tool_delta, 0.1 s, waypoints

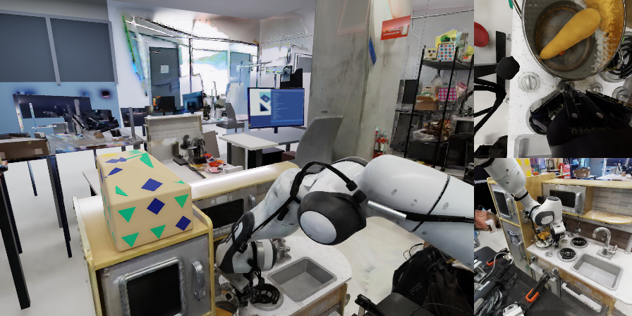R 8 772 839, -15 99 6, -71 -15 69, 11. Camera 864, 0 27 96, 100 0 0

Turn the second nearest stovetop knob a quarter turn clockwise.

R498499480501499501512
